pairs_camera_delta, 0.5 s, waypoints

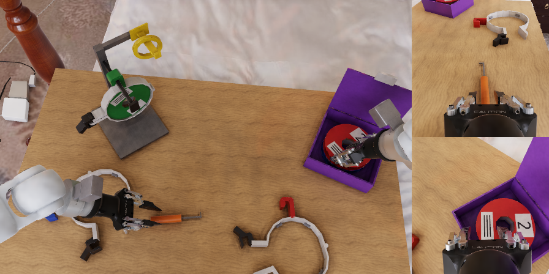R 340 42 1015, -23 14 96, 84 -48 27, 55. L -116 193 970, 71 30 64, 6 88 -48, 34. Camera 1076, 0 -48 -88

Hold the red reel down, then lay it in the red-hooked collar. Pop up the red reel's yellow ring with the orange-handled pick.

R: position x=-2 y=+2 z=+25 rotation rx=+0.0 ry=+0.5 rz=-0.3 grip=+1 | L: position x=+15 y=+7 z=+16 rotation rx=+0.0 ry=-0.3 rz=-0.1 grip=+1
